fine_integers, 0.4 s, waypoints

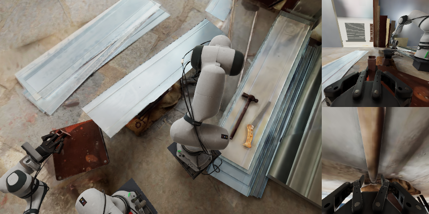R 336 -627 38, 40 43 -81, -73 68 0, 60. L 488 267 286, 20 -97 -17, -98 -20 1, 25. Camera -17 -17 1343, 25 -21 -94, -64 -77 0
33645,-62652,3819,-10110,23311,3364,6002,48847,26652,28614,14924,-12118,12565,2509

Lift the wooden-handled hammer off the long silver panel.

33990,-62183,2739,-10005,23355,3349,5988,49005,26640,27860,14898,-12135,12584,37
